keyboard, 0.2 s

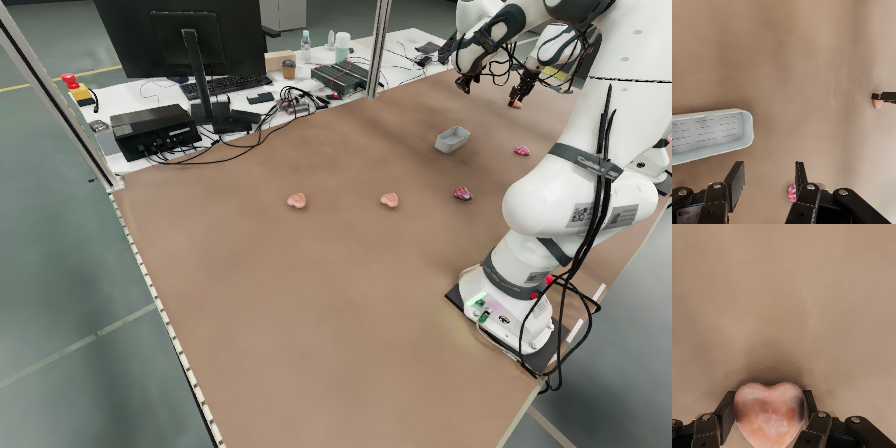R 988 658 1482, 0 100 0, 88 0 47, 60. L 525 425 1074, 46 81 38, 62 -59 51, 46. Camera 673, 6 75 66, 100 -8 0

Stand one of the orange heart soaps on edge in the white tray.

R> r1 x41 L> d8 f5 w4
